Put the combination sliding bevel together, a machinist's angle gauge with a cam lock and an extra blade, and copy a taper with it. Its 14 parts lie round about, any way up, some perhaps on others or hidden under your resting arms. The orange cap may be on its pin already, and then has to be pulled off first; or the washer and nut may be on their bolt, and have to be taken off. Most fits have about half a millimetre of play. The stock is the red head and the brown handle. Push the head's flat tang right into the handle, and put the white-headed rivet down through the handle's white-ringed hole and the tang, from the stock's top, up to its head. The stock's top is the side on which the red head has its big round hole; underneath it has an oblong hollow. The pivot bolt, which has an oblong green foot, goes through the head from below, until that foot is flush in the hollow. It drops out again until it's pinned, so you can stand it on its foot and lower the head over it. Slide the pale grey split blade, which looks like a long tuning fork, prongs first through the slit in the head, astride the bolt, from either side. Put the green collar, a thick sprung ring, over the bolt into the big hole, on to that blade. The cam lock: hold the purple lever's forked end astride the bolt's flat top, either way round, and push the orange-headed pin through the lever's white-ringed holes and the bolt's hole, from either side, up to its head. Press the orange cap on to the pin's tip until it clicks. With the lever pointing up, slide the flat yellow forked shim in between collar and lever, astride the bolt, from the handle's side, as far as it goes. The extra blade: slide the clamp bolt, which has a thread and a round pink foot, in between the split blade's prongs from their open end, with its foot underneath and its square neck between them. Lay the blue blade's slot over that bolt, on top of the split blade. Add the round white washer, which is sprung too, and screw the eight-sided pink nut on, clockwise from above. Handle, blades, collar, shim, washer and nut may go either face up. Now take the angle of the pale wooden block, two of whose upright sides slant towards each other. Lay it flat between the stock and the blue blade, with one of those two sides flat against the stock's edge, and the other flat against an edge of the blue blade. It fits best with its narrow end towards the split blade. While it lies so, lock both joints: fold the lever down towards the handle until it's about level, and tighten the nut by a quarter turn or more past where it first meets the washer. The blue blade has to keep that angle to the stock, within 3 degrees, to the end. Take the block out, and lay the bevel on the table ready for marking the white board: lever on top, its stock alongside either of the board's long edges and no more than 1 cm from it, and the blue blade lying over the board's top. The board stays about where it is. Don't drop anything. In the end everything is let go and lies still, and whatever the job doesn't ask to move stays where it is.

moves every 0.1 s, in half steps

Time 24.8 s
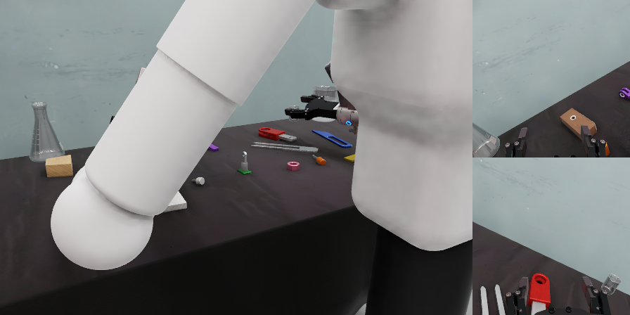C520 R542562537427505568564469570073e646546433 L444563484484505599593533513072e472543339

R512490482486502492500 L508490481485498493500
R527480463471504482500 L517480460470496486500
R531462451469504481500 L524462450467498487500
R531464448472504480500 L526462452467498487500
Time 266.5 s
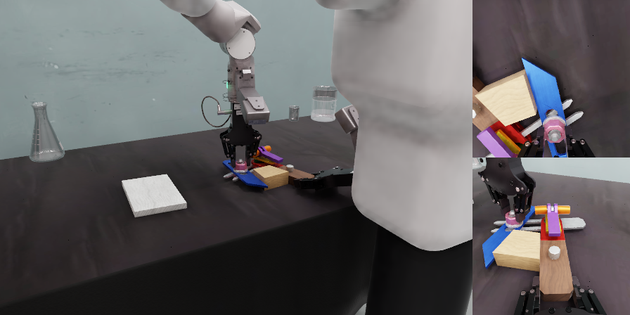C520 R538589463434534567571499571042e653538440 L505585470500600501402500481028e474479407

L504502498500534500490
L504502498498534499490e497516500
L504502498498534499490e497518500
L505504497498532499490
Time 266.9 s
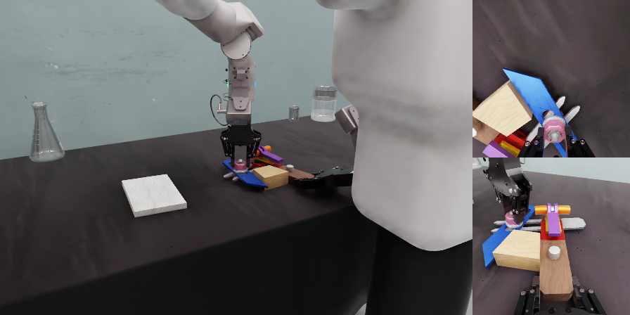C520 R538589463434534567571499571042e653538440 L505585470499600501400499507028e474481407

L504502498498532499490
L505502497498518499490
L507502495
L507502495
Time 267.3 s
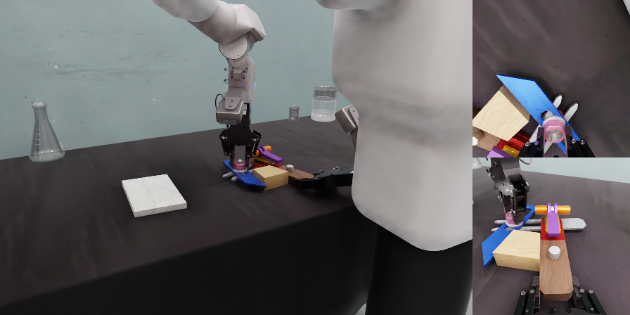C520 R538589463434534567571499571042e653538440 L504585471499600501402499517028e474482407

L507502495
L507502495
L505502497
L505502497
L505502497
L505502497498492499490
L505502497500484497490
L502502497500490500490
hold
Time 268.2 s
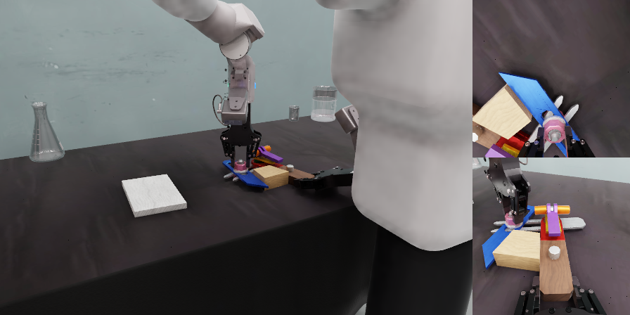C520 R538589463434534567571499570042e653538440 L505585470500600500401500510028e473482407

L501502498500500500514
L501502498500502500506
hold
hold
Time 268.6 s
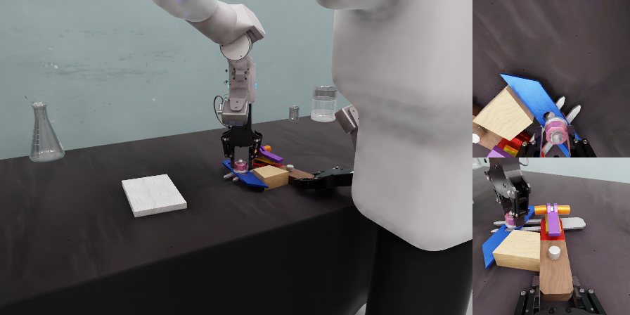C520 R538589463434534567571499570042e653538440 L505585470500600500401500511034e473481407

hold
hold
L499480502
L498458503
L498446506e502452497
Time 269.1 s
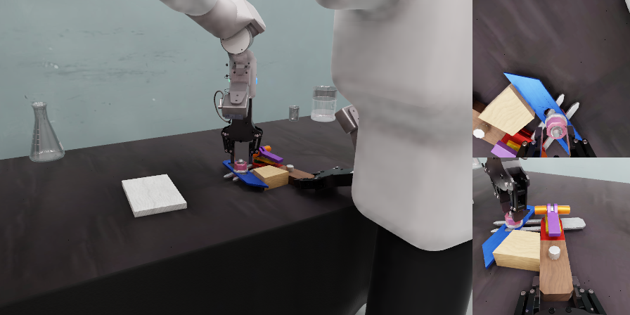C520 R538589463434534567571499570042e653538440 L506582469499600499401500511033e473479407

L498446506e505450497
L493466505
L496486505
hold
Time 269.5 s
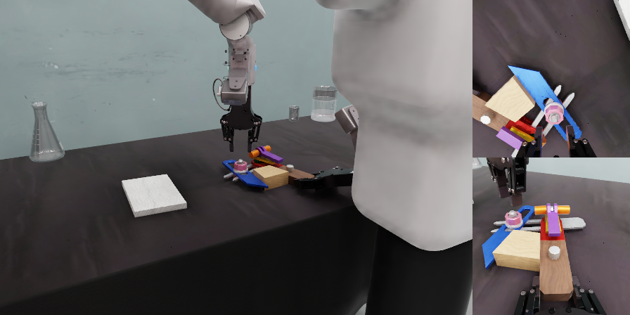C520 R538589463434534567571499571042e653538440 L505576470499600500401499511033e474474406

hold
hold
L512498494502522497534
L523498487508544493534
L537500479507550491523
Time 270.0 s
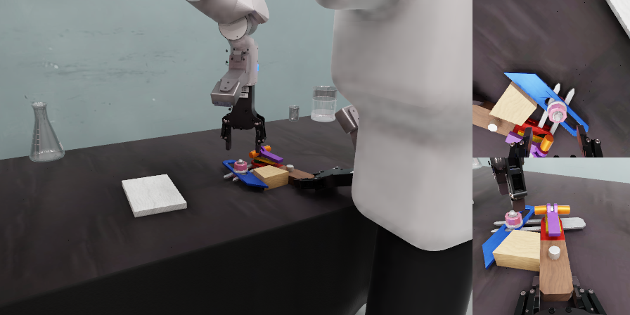C520 R538589463434534567571499571042e653538440 L507575469501600504405499532064e471475405

L544500474507552491506e483494486
L548498472507552491500e496472492
L535496472507552495500
L531496476508552493500
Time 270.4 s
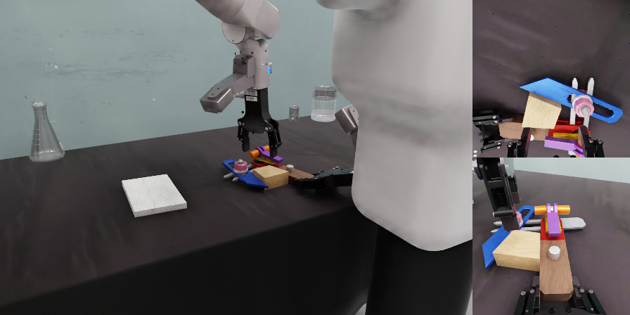C520 R538589463434534567571499571042e653538440 L516575464509599507425502566067e469472403

L532496479508552493500
L521514486507538495500e513474503
L513534493504524498500e514494508
L502526494502512501500
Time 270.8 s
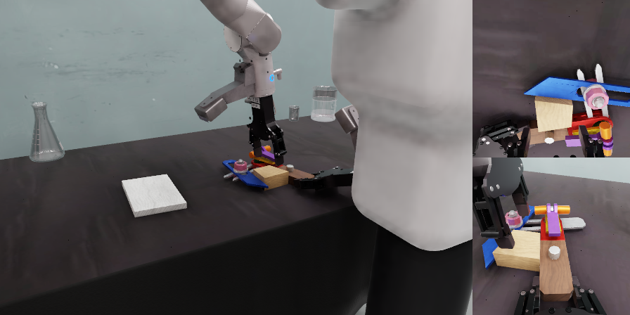C520 R538589463434534567571499571042e653538440 L520578462514599509443501582067e471469403

L502510497
hold
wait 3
L500518500
L502534501
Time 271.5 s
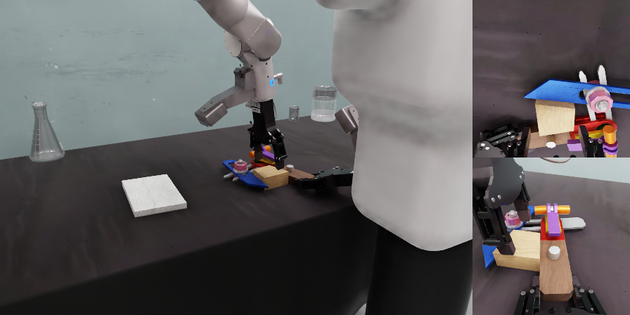C520 R538589463434534567571499571042e653538440 L520581462514599509444501583067e471471404

L503540500
L503536500
L505522494
L509508489
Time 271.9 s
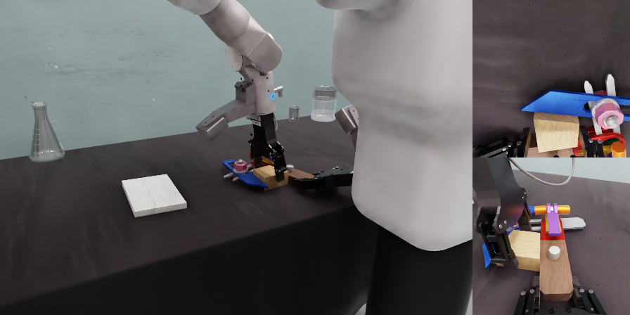C520 R538589463434534567571499571042e653538440 L521587462514599509444500583067e472475405

L511502486
L511500486e488510493
L506500489500500500460e489508494
L507500495501500498460
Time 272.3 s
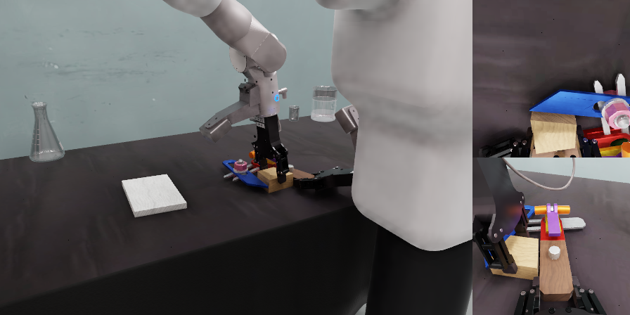C520 R538589463434534567571499571042e653538440 L522587459514599509444500583055e470476405

L503498500501500498460
L500498500498500499460
L500500500500500500460
hold
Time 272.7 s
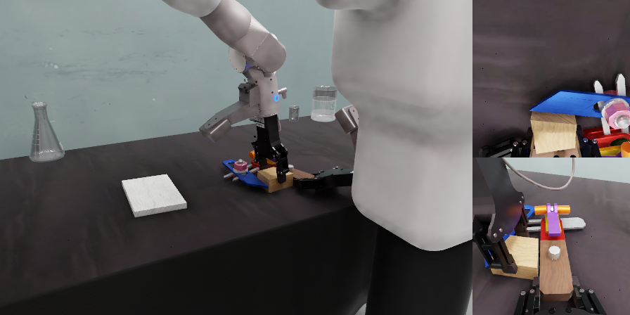C520 R538589463434534567571499571042e653538440 L522587459514599510444500583055e470476404

L501480498
L501460498
L500446503
L500446503
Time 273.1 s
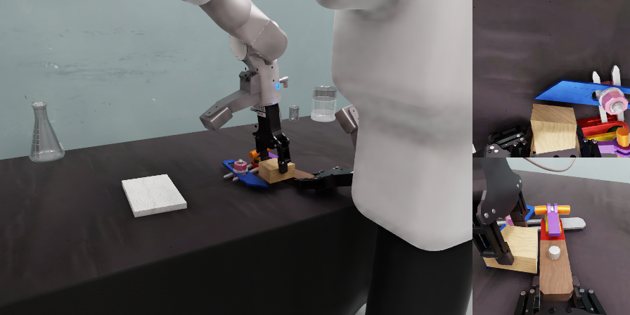C520 R538589463434534567571499571042e653538440 L523582459514599509444501583055e470472403

L499466504
L499486504
hold
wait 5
L477502481
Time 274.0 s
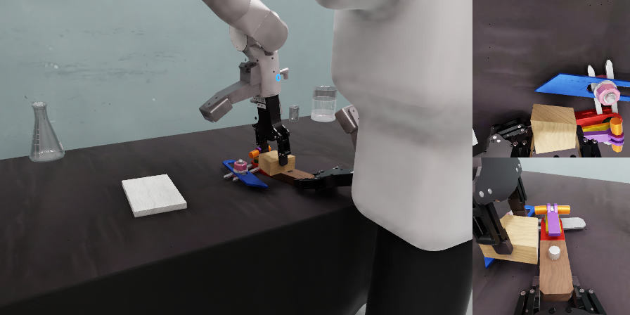C520 R538589463434534567571499571042e653538440 L522577459514598510444500583055e468470401

L454506461
L442508451
L461506466
L461504466
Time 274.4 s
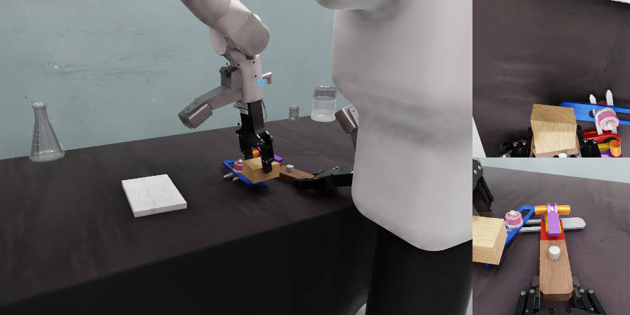C520 R538589463434534567571499571042e653538440 L513578451514599509444500583055e461468394

L451504459
L442506451
L461504466
L461504466e470512458
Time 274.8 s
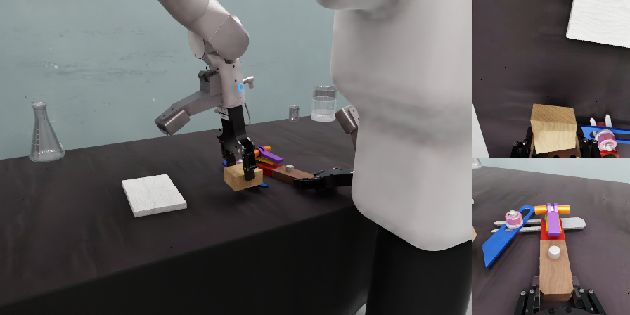C520 R538589463434534567571499571042e653538440 L504579444514599509444500583055e456467387

L454506461e466516450
L457508458
L467506464
L478502480
